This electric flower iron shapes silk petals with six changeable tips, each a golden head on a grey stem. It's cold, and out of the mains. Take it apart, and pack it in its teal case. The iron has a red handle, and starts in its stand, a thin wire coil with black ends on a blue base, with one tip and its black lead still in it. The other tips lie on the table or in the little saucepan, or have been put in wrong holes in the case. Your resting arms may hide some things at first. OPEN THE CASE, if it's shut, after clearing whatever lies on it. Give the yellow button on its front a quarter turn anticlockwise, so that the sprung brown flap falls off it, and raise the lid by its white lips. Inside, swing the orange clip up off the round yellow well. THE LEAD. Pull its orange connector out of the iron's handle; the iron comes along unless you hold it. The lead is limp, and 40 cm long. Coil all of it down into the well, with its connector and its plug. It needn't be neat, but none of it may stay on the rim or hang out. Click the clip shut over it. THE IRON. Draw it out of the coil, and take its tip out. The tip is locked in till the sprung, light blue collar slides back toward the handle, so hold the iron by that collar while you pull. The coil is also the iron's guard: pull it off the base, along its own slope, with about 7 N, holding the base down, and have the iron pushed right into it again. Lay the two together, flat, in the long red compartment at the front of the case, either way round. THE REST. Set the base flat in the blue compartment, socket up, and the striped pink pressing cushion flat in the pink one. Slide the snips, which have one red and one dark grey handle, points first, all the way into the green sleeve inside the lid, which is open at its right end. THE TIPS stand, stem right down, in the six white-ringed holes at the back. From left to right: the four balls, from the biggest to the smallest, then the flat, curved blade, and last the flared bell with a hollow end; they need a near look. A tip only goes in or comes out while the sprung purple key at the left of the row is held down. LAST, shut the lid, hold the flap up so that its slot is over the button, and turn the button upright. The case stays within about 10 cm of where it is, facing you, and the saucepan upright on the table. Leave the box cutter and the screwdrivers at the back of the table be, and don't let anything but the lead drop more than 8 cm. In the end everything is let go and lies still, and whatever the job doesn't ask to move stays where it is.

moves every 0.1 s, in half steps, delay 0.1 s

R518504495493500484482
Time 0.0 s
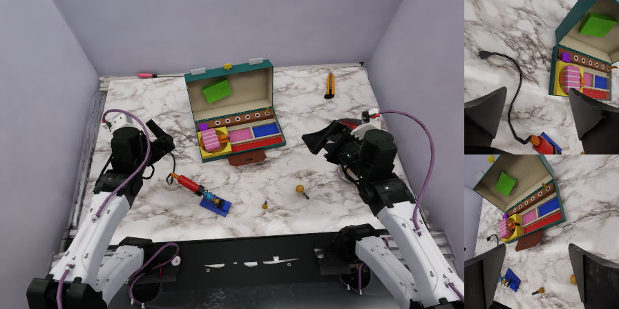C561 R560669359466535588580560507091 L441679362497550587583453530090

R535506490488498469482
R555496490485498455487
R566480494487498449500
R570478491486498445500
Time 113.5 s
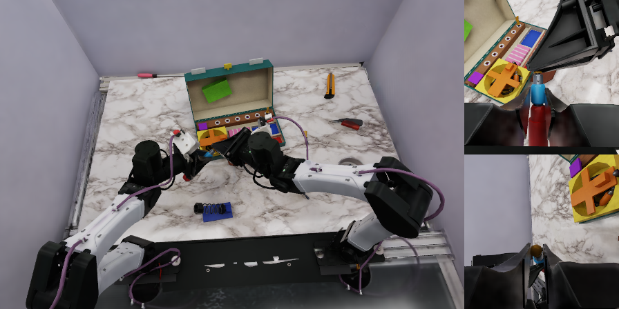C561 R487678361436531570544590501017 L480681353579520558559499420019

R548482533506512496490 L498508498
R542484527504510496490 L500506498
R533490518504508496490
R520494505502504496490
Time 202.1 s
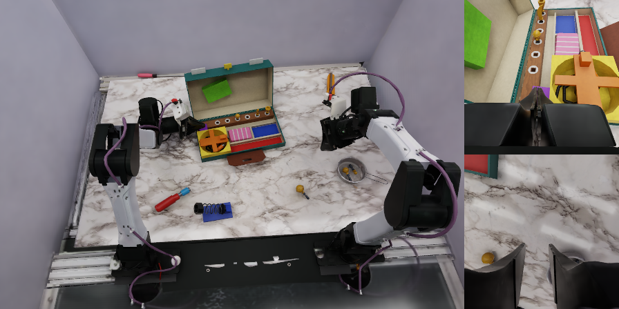C561 R578699372469587539589513543033 L472706398594515531530508405000

R560516434463494486500 L497528490482496501500
R558522440465494486500 L497528490482496501500
R555526444467496488500 L497528490482496501500
R543522451471496490500 L497528490482496501500
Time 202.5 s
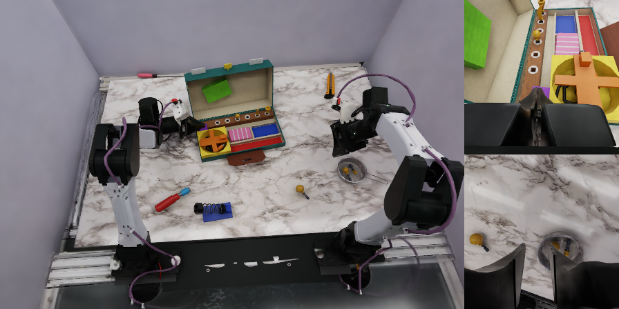C561 R587701366473592528590514542033 L472706398594515531530508405000

R535518458473496490500 L497528490482496501500
R530516464477496491500 L497528490482496501500
R526512468480496493500 L497528490482496501500
R520508473484498495500 L497528490482496501500
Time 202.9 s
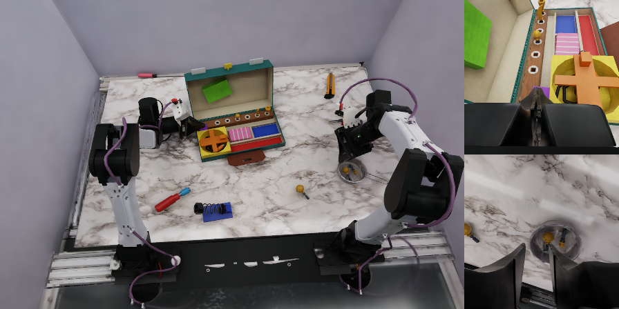C561 R591704363476595520590514541033 L472706398594515531530508405000

R518508475484500497500 L497528490482496501500
R517510479484502497500 L497528490482496501500
R519512479484504499500 L497528490482496501500
R517514479484504499500 L497528490482496501500
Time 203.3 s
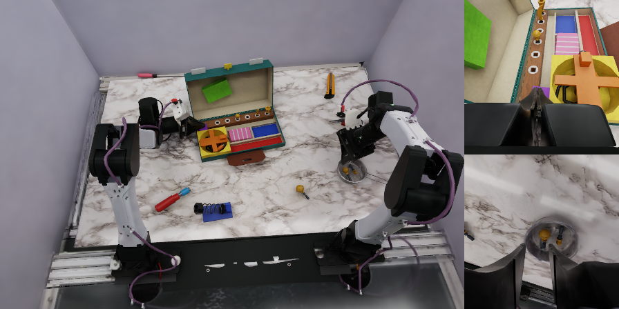C561 R593705362477596517590514540033 L472706398594515531530508405000

R513508479486502499500 L497528490482496501500
R509504481488500499500 L497528490482496501500
R505500482490500499500 L497528490482496501500
R505500484490500499500 L497528490482496501500
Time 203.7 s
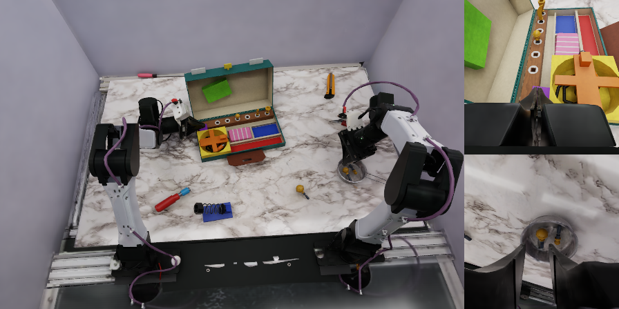C561 R595707361477596516591515538033 L472706398594515531530508405000

R505500484490500499500 L497528490482496501500
R505500484490500499500 L497528490482496501500
R505500484490500499500 L497528490482496501500
R503500486492498501500 L499528490482496501500
R501500490 L497528490482496501500
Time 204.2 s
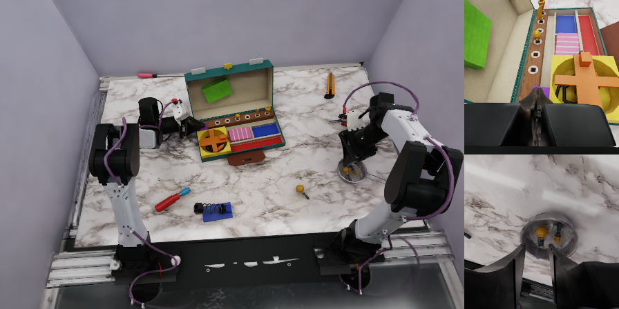C561 R595707360478597513591516538033 L472706398594515531530508405000

R500500494 L497528490482496501500
L497528490482496501500
L497528490482496501500
L497528490482496501500
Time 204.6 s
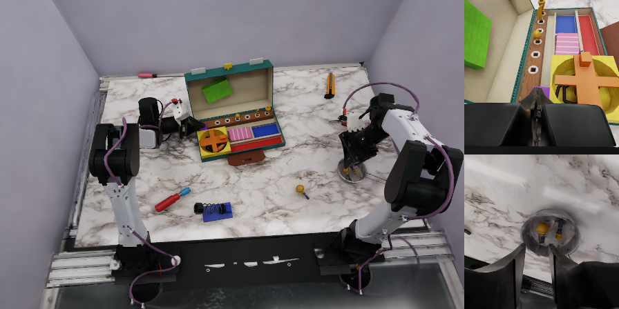C561 R596707359477597511591517538033 L472706398594515531530508405000

L497528490482496501500
R498508502498500502500 L497528490482496501500
R500516502494500504500 L497528490482496501500
R500522502492498505500 L497528490482496501500
R498526500490498507500 L497528490482496501500
R496524500494498506500 L497528490482496501500
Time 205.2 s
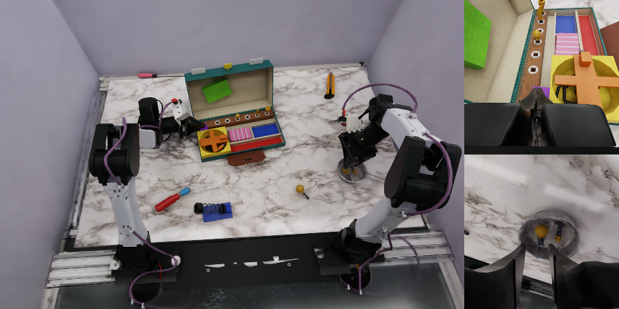C561 R596709359477597507591519538033 L472706398594515531530508405000

R496522502 L499528490482496501500
R496522504 L497528490482496501500
R494526504 L497528490482496501500
R494524502 L497528490482496501500
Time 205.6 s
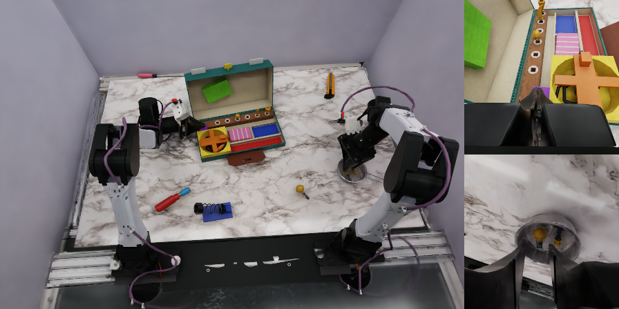C561 R596712359476597505590520538033 L472706398594515531530508405000

R492526497 L497528490482496501500
R492528495 L497528490482496501500
R491528493 L497528490482496501500
R491530493 L497528490482496501500
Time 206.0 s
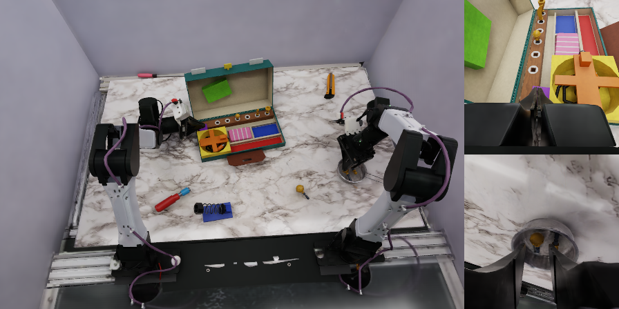C561 R597714360476597506590520538033 L472706398594515531530508405000

R492530495 L497528490482496501500
R492528495 L497528490482496501500
R492522495 L497528490482496501500
R490516493 L497528490482496501500
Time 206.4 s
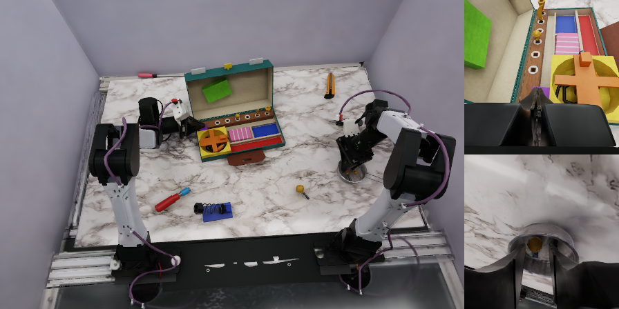C561 R597717360476597506590520538033 L472706398594515531530508405000

R490512493 L497528490482496501500
R489512491 L497528490482496501500
R489512491 L497528490482496501500
R489512491 L497528490482496501500
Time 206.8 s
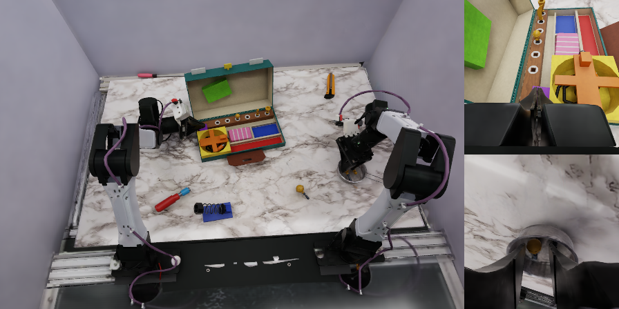C561 R597717360476597506590520538033 L472706398594515531530508405000

R491508493 L497528490482496501500
R494504498 L499528490482496501500
L497528490482496501500
L497528490482496501500
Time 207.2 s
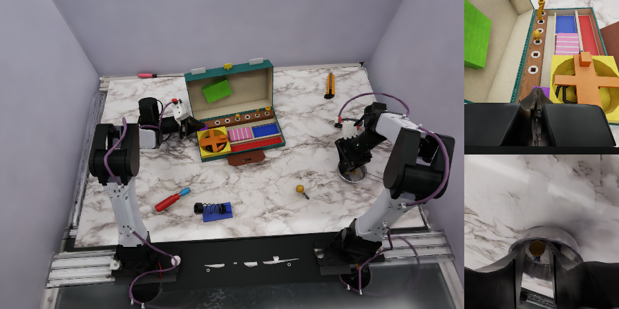C561 R596718359474597506590522538033 L472706398594515531530508405000

L497528490482496501500
L497528490482496501500
L497528490482496501500
R500500498498500498466 L497528490482496501500
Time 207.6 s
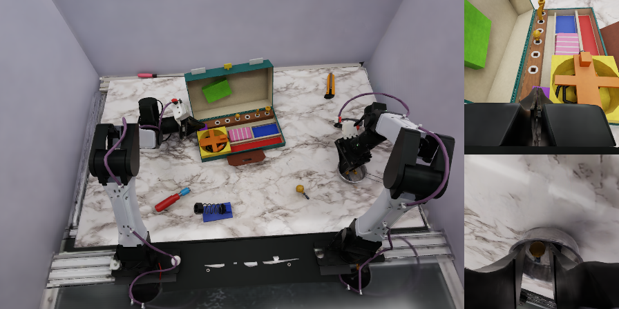C561 R596718359474596506590522538033 L472706398594515531530508405000

R500500498498500498466 L497528490482496501500
R500500498500500498479 L497528490482496501500
R500500498500500498479 L497528490482496501500
R502500498498500498479 L497528490482496501500
R499484490496500500490 L497528490482496501500
R499466482492502501490 L497528490482496501500
R499448484492500501490 L497528490482496501500
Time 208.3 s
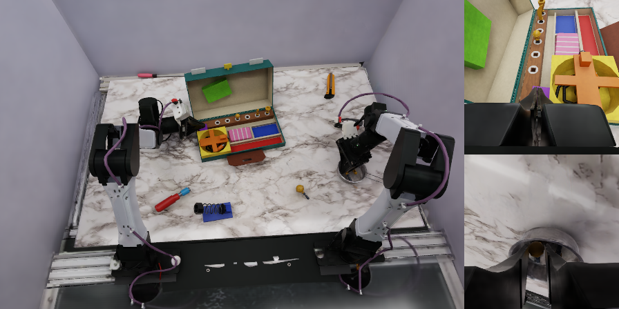C561 R595718359474596505590522538022 L472706398594515531530508405000

R499430490 L497528490482496501500
R500414502502500500490 L497528490482496501500
R498408504 L497528490482496501500
R484400503508504505490 L497528490482496501500
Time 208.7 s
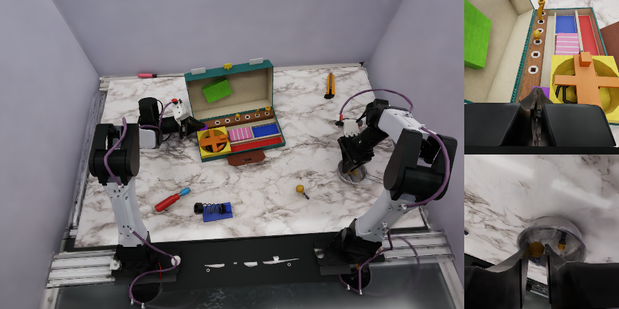C561 R595712357473596502589525537022 L472706398594515531530508405000

R472396504509506509490 L497528490482496501500
R451384517521506515490 L497528490482496501500
R434374534531506520490 L497528492482496501500
R419366549543504519490 L497528490482496501500
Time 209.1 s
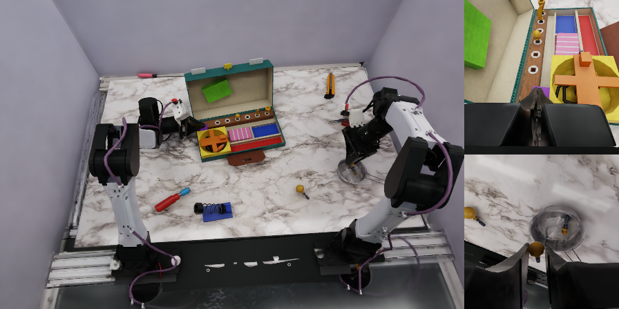C561 R593700359471595508590525537022 L472706398594515531530508405000

R414362560549504521490 L499528490482496501500
R408366568551506519490 L497528490482496501500
R407370578555506518490 L497528490482496501500
R409392584553506517490 L497528490482496501500
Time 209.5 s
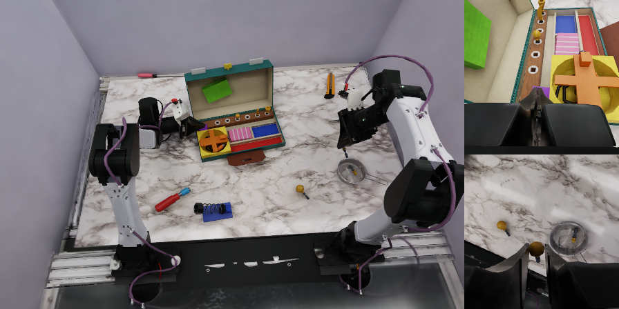C561 R582683366465590526588523541022 L472706398594515531530508405000

R415410584551506517490 L497528490482496501500
R421422585551508515490 L497528490482496501500
R442434570543508511490 L497528490482496501500
R438440568543506511490 L497528490482496501500
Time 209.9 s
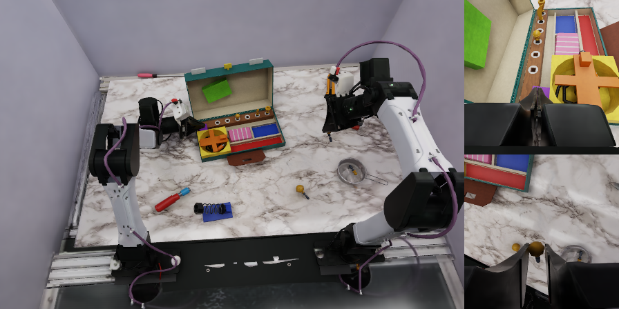C561 R569674375460581542587520544022 L472706398594515531530508405000

R434448564543506511490 L497528490482496501500
R422452567545504511490 L497528490482496501500
R440456556539504510490 L497528492482496501500
R440450558541506511490 L497528490482496501500
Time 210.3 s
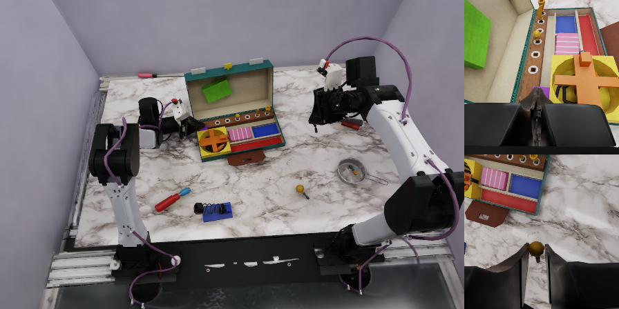C561 R559672381456574551586518547022 L472706398594515531530508405000

R438448562543506513490 L499528490482496501500
R424448561545506513490 L497528490482496501500
R412444562549504515490 L497528490482496501500
R410440566549504517490 L497528490482496501500
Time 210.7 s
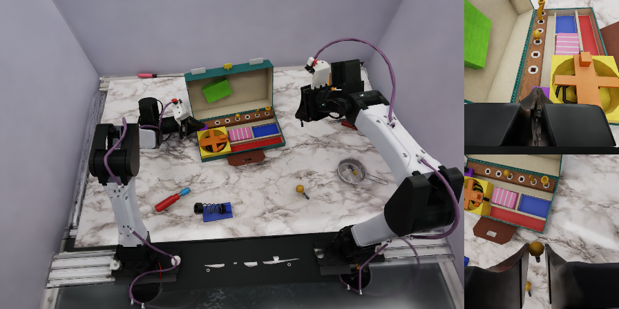C561 R549672386453566559585517550022 L472706398594515531530508405000

R416440568549506519490 L497528492482496501500
R414440572549506519490 L497528490482496501500
R412446572547506519490 L497528490482496501500
R414450568545506519490 L497528490482496501500
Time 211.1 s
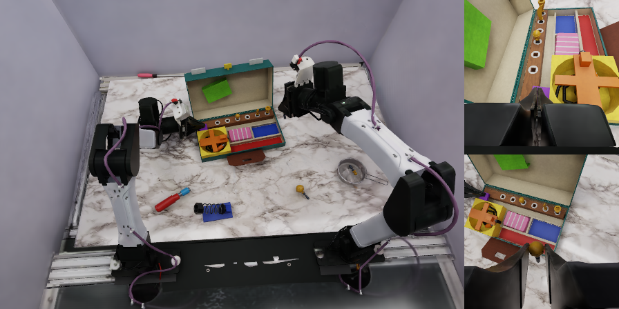C561 R536669392448553567583513554022 L472706398594515531530508405000

R412458560543504519490 L497528490482496501500
R411466554541502517490 L497528492482496501500
R417470545537500518490 L497528490482496501500
R421484543535500516490 L497528490482496501500
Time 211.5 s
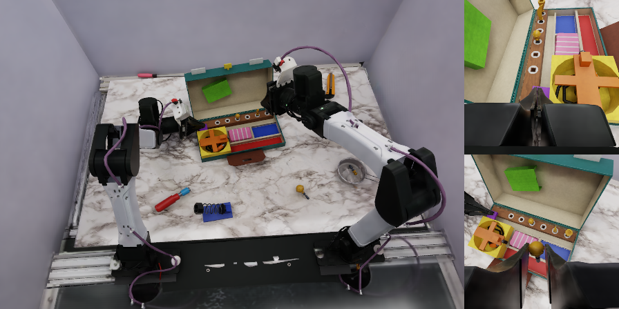C561 R523671398444542571581510557022 L472706398594515531530508405000

R426496541533502516490 L497528490482496501500
R426504541535502516490 L497528490482496501500
R425508545541502521490 L497528490482496501500
R425502551550504525490 L497528490482496501500
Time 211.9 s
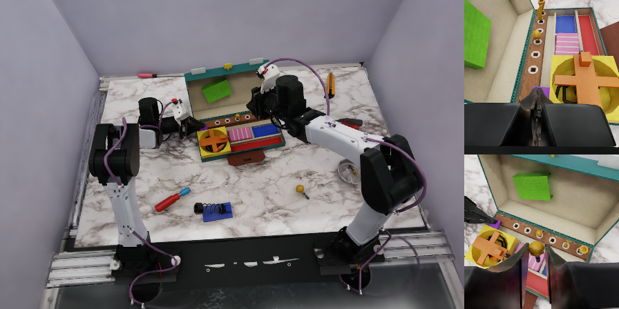C561 R512679401441536572579507561022 L472706398594515531530508405000

R435484552552506527490 L497528492482496501500
R436466556560508532490 L497528490482496501500
R434450556568508536490 L497528490482496501500
R439462548560506532490 L497528490482496501500
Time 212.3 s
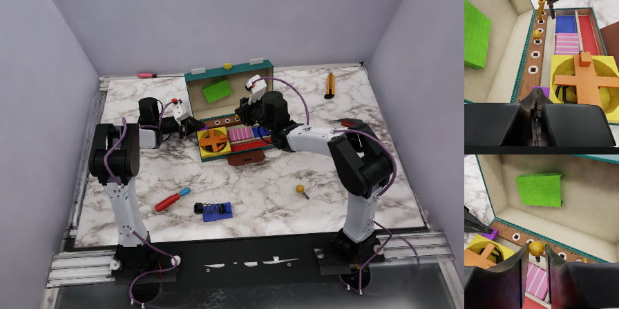C561 R503690406439523576578505562022 L472706398594515531530508405000

R450478533548506523490 L497528490482496501500
R464466524537504520490 L497528490482496501500
R473450518529504516490 L497528490482496501500
R479444513523504515490 L497528490482496501500
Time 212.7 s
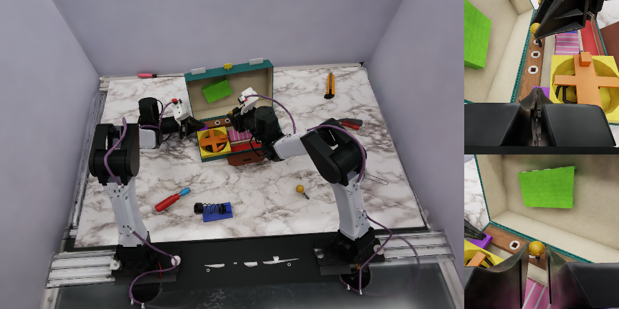C561 R497701408438513577578501563022 L472706398594515531530508405000

R483450511519504511490 L497528492482496501500
R482460507515504509490 L497528490482496501500
R483462509515504509490 L497528490482496501500
R482466507515504509490 L497528490482496501500
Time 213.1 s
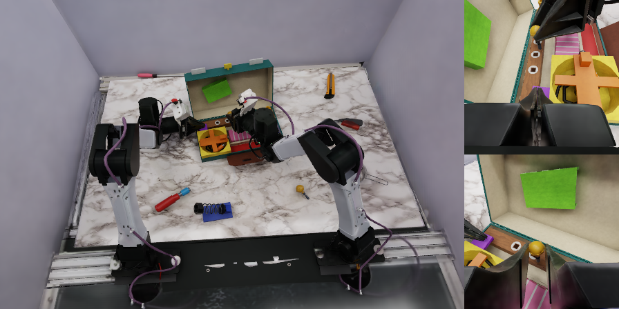C561 R496701408437512577578501563022 L472706398594515531530508405000

R482468507517504509490 L497528490482496501500
R484470507517504509490 L497528490482496501500
R484472507515504509490 L497528492482496501500
R484476505513504509490 L497528490482496501500
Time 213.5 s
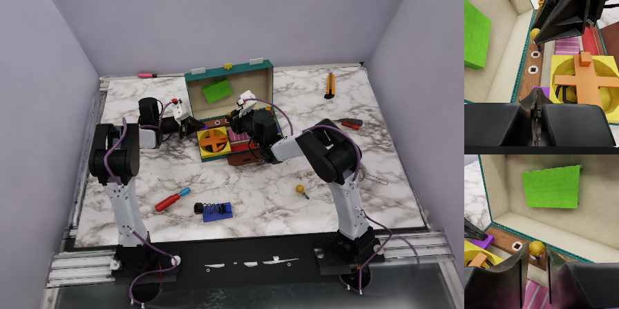C561 R495702408437510577578501563022 L472706398594515531530508405000

R484482503512504507490 L497528490482496501500
R484484503510504507490 L497528490482496501500
R486482503510502505490 L497528490482496501500
R488484503508502505490 L497528490482496501500
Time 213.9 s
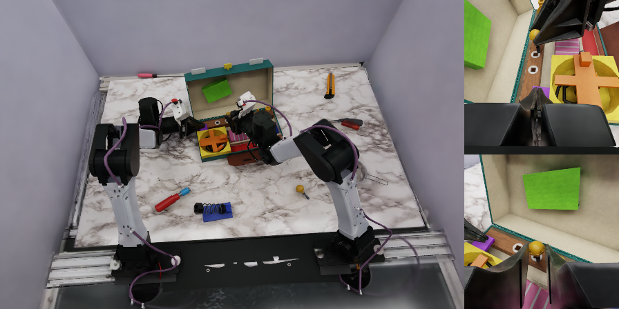C561 R494702408438508578578501562022 L472706398594515531530508405000

R488484503508502503490 L497528492482496501500
R488484503508502503490 L497528490482496501500
R488484503508502503490 L497528490482496501500
R490484503506502504490 L497528492482496501500
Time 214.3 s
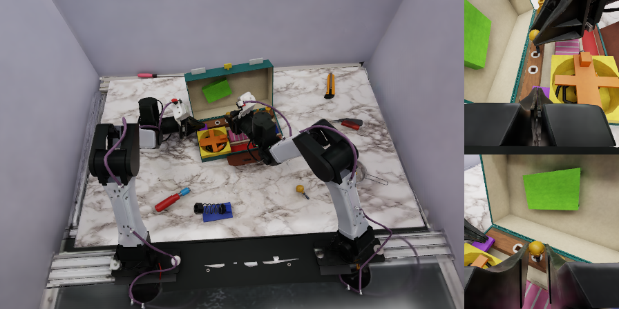C561 R494702408438507578578501562022 L472706398594515531530508405000

R492484503506502504490 L497528490482496501500
R494484504 L497528490482496501500
R498484504 L497528490482496501500
R500484506 L497528490482496501500
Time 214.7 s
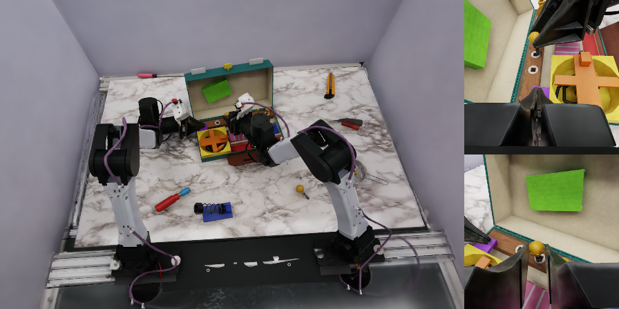C561 R493702408438506578578500562022 L472706398594515531530508405000

R502486506 L497528490482496501500
R502486506 L497528492482496501500
R502486504 L497528490482496501500
R502488504 L497528490482496501500
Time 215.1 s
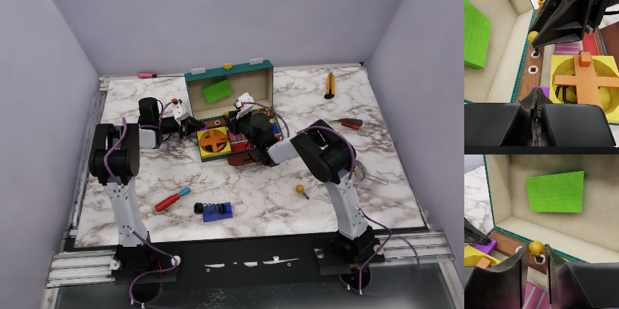C561 R493701408438505578579500562022 L472706398594515531530508405000

R502492504 L497528492482496501500
R502492502 L497528490482496501500
R502494502 L497528492482496501500
R502496502 L497528490482496501500
